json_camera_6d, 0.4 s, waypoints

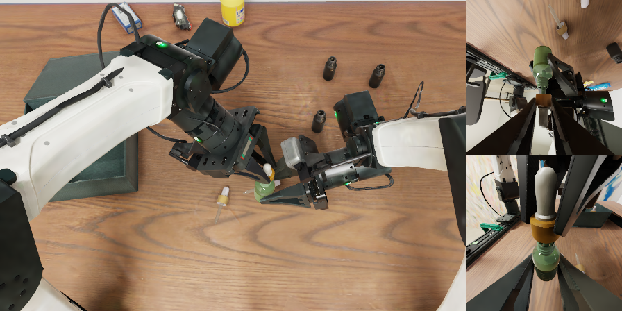R 52 53 654, -94 28 18, -18 -88 45, 32. L 46 23 596, 64 54 55, 37 -84 39, 22. Camera 711, -5 -44 -90
{"right": {"position": [0.052, 0.053, 0.654], "rotation": [-0.287, -0.389, -0.875, -0.177, -0.877, 0.447], "gripper": 0.032}, "left": {"position": [0.046, 0.023, 0.596], "rotation": [-0.671, 0.046, 0.740, 0.372, -0.843, 0.390], "gripper": 0.022}}

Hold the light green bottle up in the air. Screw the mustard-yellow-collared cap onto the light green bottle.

{"right": {"position": [0.052, 0.053, 0.654], "rotation": [-0.289, -0.390, -0.874, -0.171, -0.878, 0.448], "gripper": 0.019}, "left": {"position": [0.046, 0.031, 0.608], "rotation": [-0.673, 0.049, 0.738, 0.371, -0.841, 0.394], "gripper": 0.009}}
